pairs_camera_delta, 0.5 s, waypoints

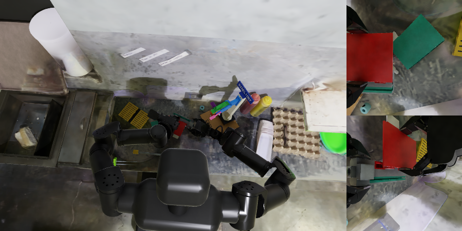R 110 56 1250, -65 -25 72, 44 -89 8, 48. L 8 64 1237, 19 17 97, 44 -90 7, 84. Camera 1284, 1 -34 -94

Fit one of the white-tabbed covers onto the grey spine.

R: position x=+0 y=+0 z=+0 grip=-45 | L: position x=+8 y=+7 z=-2 rotation rx=-0.8 ry=+0.4 rz=-0.6 grip=-10
